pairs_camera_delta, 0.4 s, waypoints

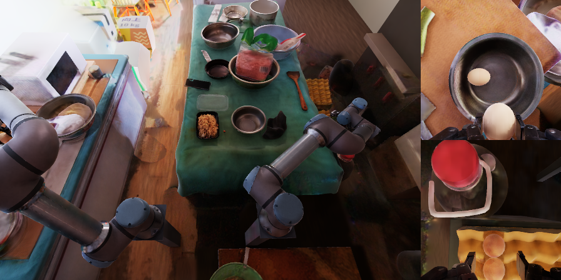R 909 -60 1506, 1 53 85, -100 4 -1, 56. L -933 -8 938, 2 53 85, 70 -62 37, 42. Camera 1405, -2 -53 -85

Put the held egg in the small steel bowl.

R: position x=+2 y=+23 z=+37 rotation rx=+0.2 ry=+0.2 rz=-0.1 grip=-1 | L: position x=-34 y=-15 z=+52 rotation rx=+0.1 ry=+2.5 rz=+4.0 grip=-18
